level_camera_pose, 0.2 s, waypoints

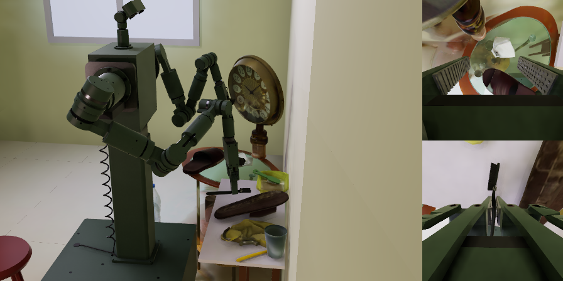R 92 827 1697, 10 99 5, 17 3 -98, 7. L 99 728 2201, 29 96 -5, -12 -2 -99, 85. Camera 908, 0 34 94, 100 0 0
R523707674510599505517503402007 L525682800529596495488498401085

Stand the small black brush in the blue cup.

R523704674510599505517503402000
